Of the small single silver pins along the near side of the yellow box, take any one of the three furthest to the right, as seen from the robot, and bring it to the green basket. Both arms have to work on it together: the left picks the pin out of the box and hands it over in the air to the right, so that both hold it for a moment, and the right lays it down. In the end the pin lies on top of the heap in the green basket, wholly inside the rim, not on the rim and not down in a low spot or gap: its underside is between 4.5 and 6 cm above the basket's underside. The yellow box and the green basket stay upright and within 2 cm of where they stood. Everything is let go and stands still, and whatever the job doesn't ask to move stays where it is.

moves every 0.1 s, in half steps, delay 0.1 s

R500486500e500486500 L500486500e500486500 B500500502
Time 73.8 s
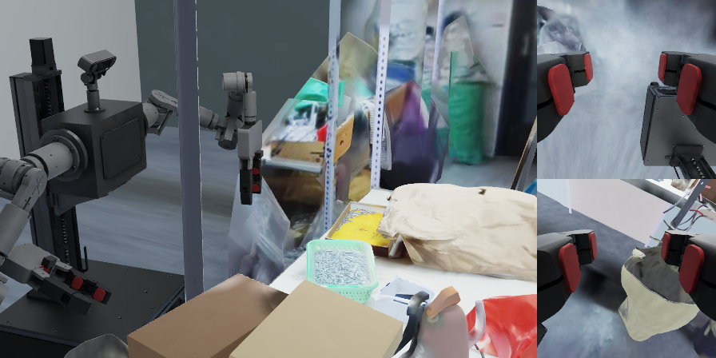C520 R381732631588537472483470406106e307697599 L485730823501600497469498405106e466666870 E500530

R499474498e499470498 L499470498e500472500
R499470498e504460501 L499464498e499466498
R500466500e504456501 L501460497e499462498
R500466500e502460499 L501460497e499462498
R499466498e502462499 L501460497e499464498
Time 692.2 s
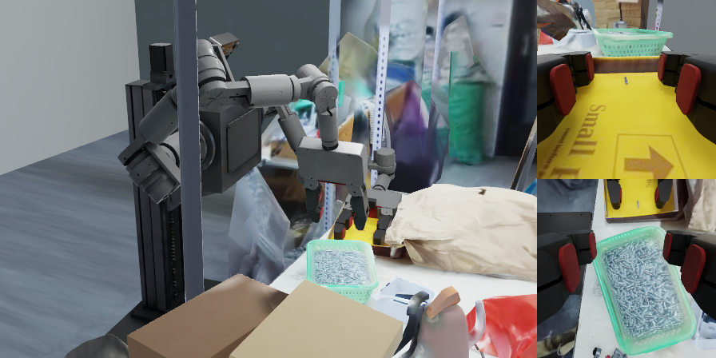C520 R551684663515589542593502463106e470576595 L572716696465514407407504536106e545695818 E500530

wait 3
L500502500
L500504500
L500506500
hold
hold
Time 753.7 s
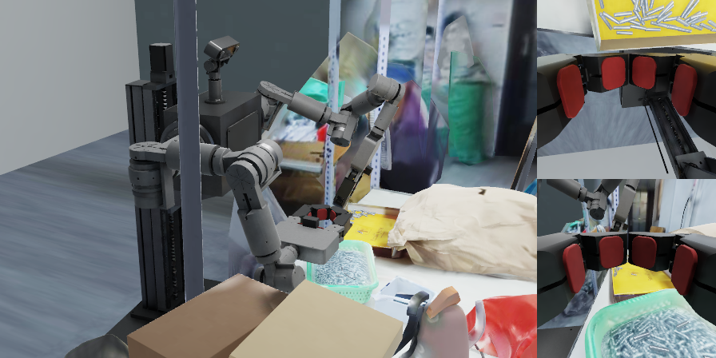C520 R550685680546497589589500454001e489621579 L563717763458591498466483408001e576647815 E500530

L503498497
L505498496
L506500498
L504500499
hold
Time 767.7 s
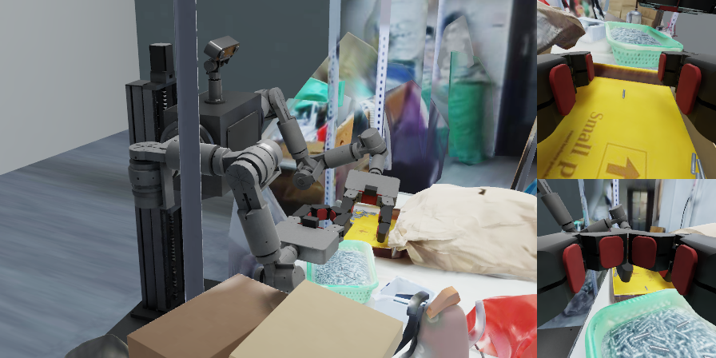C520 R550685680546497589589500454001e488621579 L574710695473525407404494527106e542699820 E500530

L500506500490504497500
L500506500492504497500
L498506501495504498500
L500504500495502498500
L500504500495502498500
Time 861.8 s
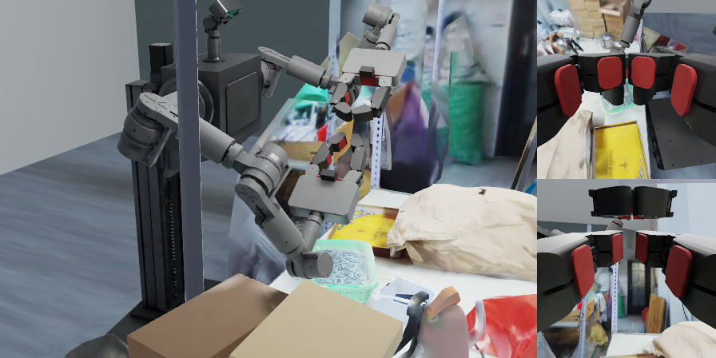C520 R561635698538446575589499454020e492635598 L562620694462555426412504548002e574616800 E503549

hold
hold
R500500500500500500506
R500500500500500500510
R500500500500500500510
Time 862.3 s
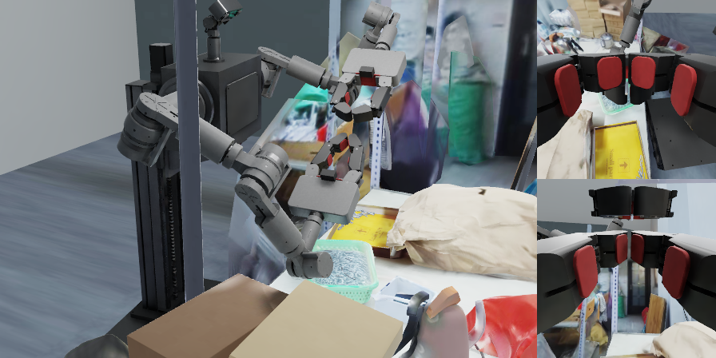C520 R561635698538446575589499454019e492635598 L562620694462555426412504548002e574616800 E503549

hold
hold
hold
R500498500500500500506
R500498500500500500510
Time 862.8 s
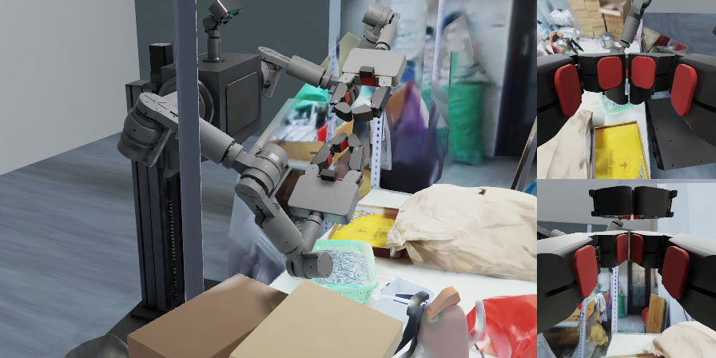C520 R561635698538446575589499454008e492635598 L562620694462555426412504548002e574616800 E503549

R500500500500500500510
hold
hold
R500498500500500500505
R500500500500500500510
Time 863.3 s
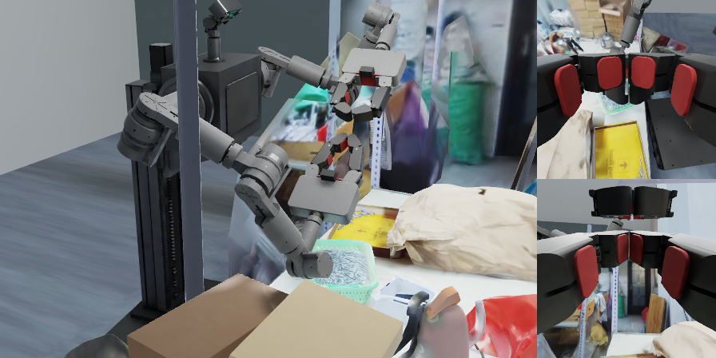C520 R561635698538446575589500454010e492635598 L562620694462555426412504548002e574616800 E503549

R500500500500500500509
hold
hold
hold
R500500500500500500510
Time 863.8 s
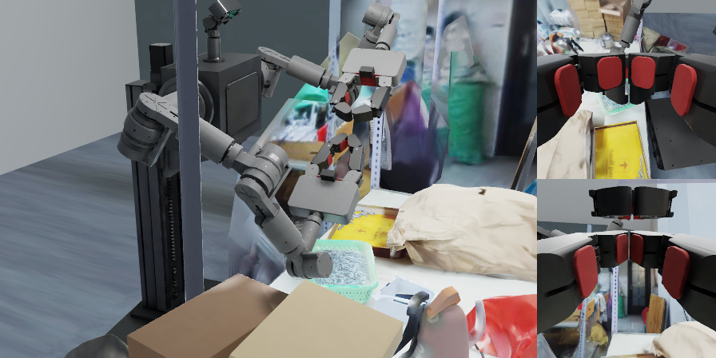C520 R561635698538446575589500454011e492635598 L562620694462555426412504548002e574616800 E503549

R500500500500500500508
hold
hold
hold
R500500500500500500509
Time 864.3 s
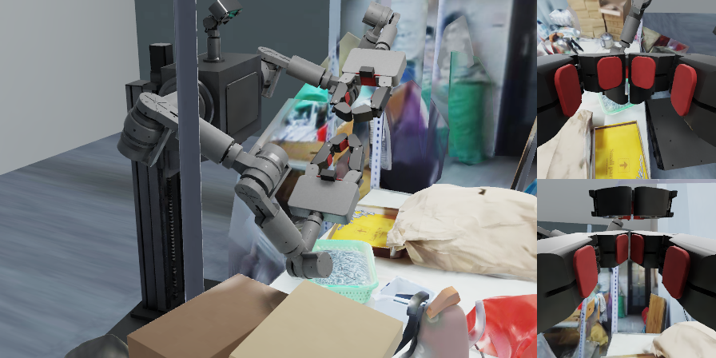C520 R561635698538446575589500454005e492635598 L562620694462555426412504548002e574616800 E503549

R500500500500500500510
R500500500500500500508
hold
hold
R500500500500500500507
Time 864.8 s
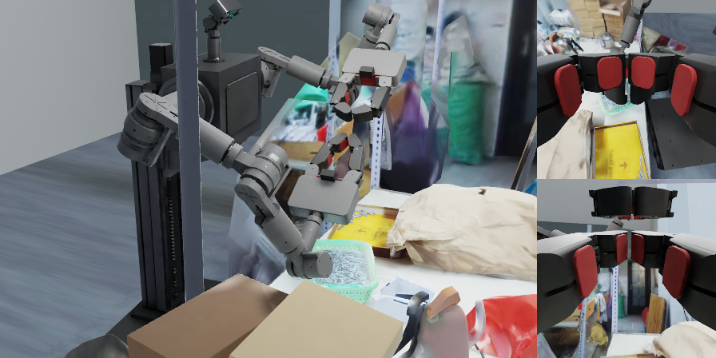C520 R561635698538446575589500454006e492635598 L562620694462555426412504548002e574616800 E503549

R500500500500500500510
R500498500500500500510
R500498500500500500510
hold
hold
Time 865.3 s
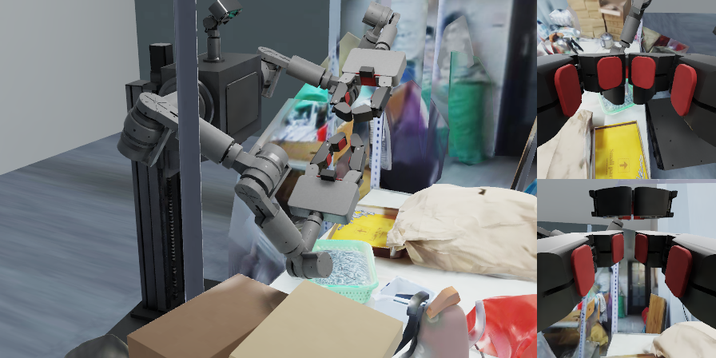C520 R561635698538446575589500454010e492635598 L562620694462555426412504548002e574616800 E503549

hold
R500500500500500500509
R500500500500500500510
R500500500500500500506
hold
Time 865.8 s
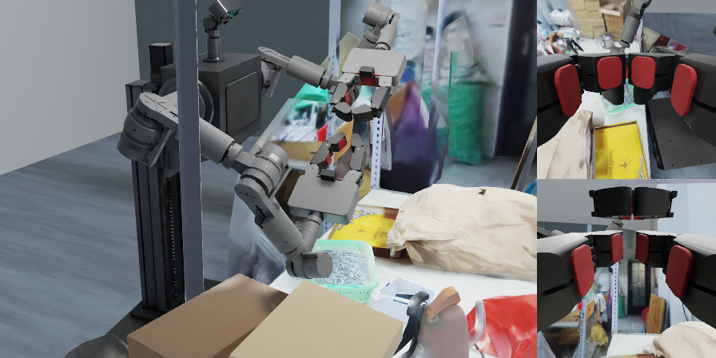C520 R561635698538446575589500454014e492635598 L562620694462555426412504548002e574616800 E503549

hold
R500500500500500500507
R500500500500500500510
R500500500500500500510
R500500500500500500510
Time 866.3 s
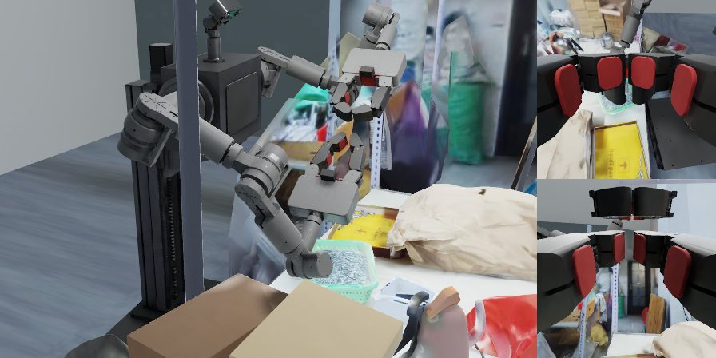C520 R561635698538446575589500454020e492635598 L562620694462555426412504548002e574616800 E503549

hold
hold
hold
R500500500500500500506
R500500500500500500510
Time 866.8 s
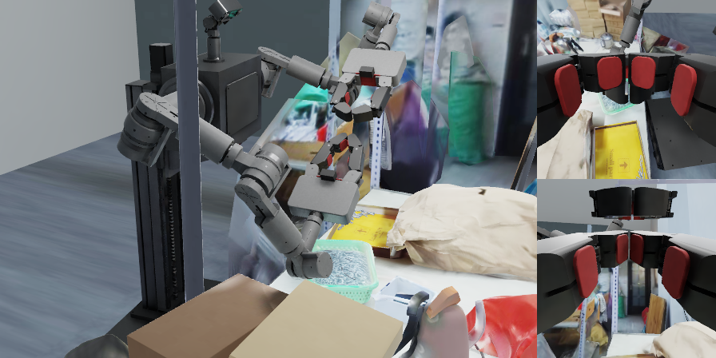C520 R561635698538446575589500454008e492635598 L562620694462555426412504548002e574616800 E503549

R500500500500500500510
R500500500500500500507
hold
hold
R500498500500500500507
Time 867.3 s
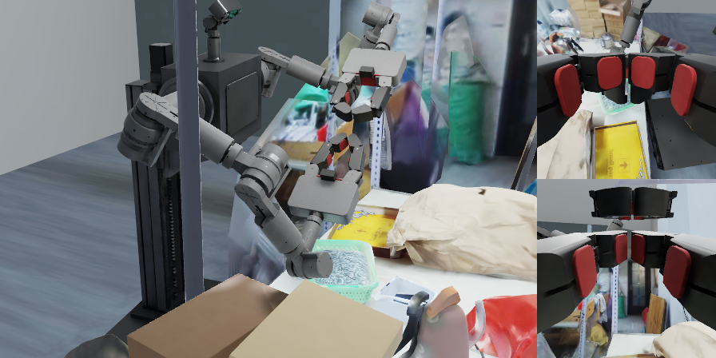C520 R561635698538446575589500454005e492635598 L562620694462555426412504548002e574616800 E503549

R500500500500500500510
R500500500500500500508
hold
hold
R500500500500500500505
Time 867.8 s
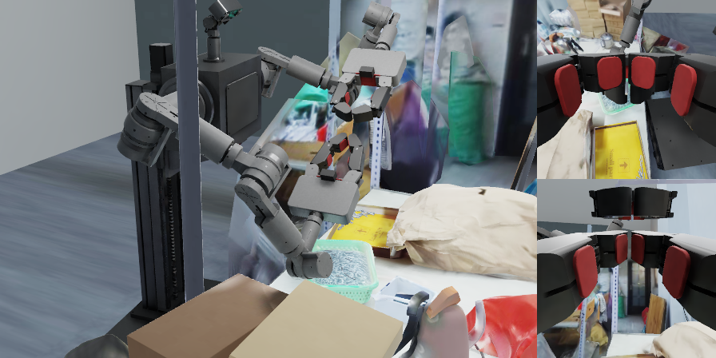C520 R561635698538446575589499454006e492635598 L562620694462555426412504548002e574616800 E503549

R500500500500500500510
R500500500500500500510
R500498500500500500508
hold
hold
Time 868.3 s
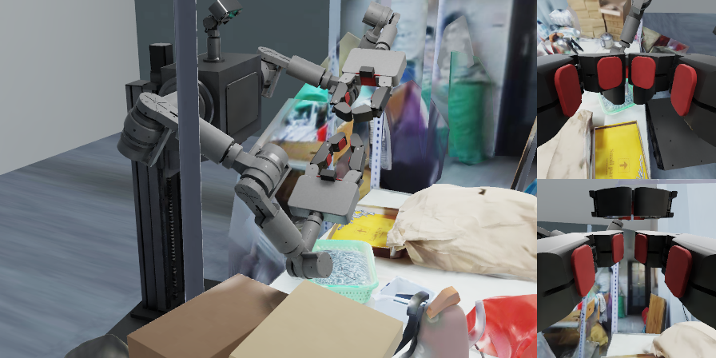C520 R561635698538446575589500454014e492635598 L562620694462555426412504548002e574616800 E503549

hold
R500500500500500500509
R500500500500500500510
R500500500500500500510
hold
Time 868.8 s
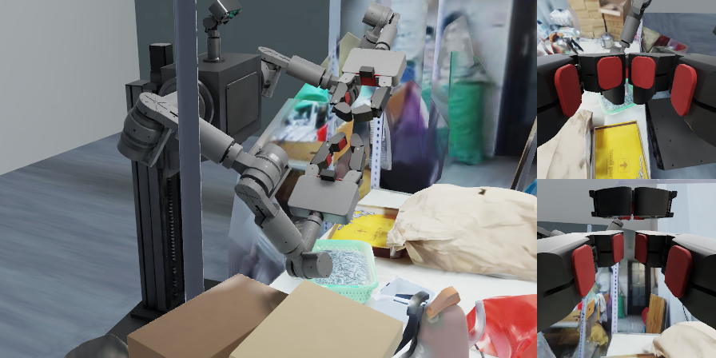C520 R561635698538446575589500454020e492636598 L562620694462555426412504548002e574616800 E503549

hold
hold
hold
R500500500500500500510
R500500500500500500510
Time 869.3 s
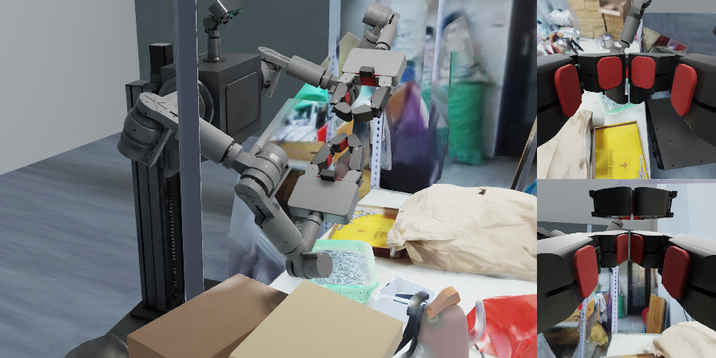C520 R561635698538446575589500454021e492636598 L562620694462555426412504548002e574616800 E503549

hold
hold
hold
R500500500500500500508
R500500500500500500510
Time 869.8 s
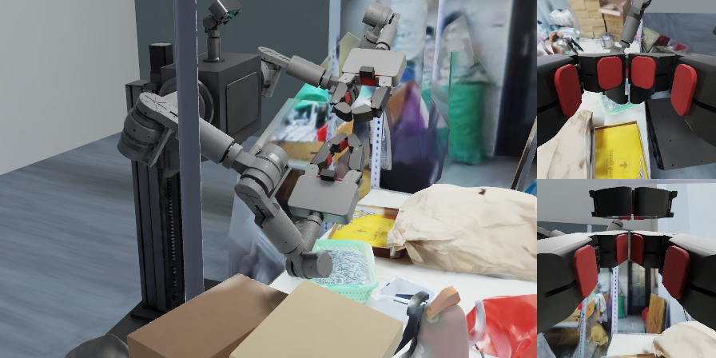C520 R561635698538446575589500454012e492636598 L562620694462555426412504548002e574616800 E503549

R500500500500500500507
hold
hold
hold
R500498500500500500509
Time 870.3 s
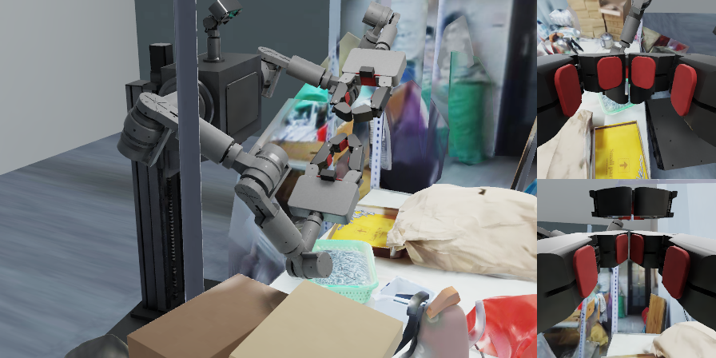C520 R561635698538446575589500455006e492636598 L562620694462555426412504548002e574616800 E503549

R500500500500500500510
R500500500500500500510
hold
hold
hold
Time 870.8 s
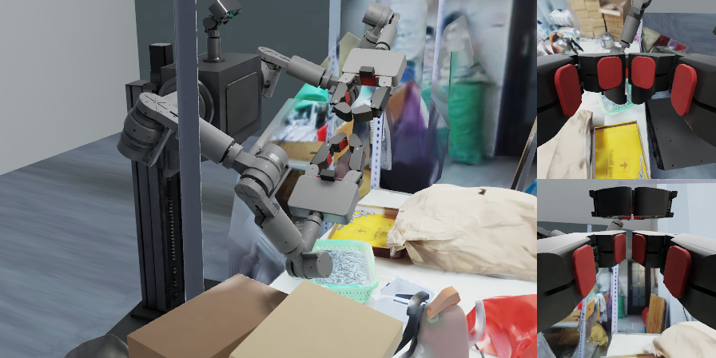C520 R561635698538446575589500454004e492636598 L562620694462555426412504548002e574616800 E503549

R501500502500500500510
R500500500500500500510
R500500500500500500509
hold
R500500500500500500540
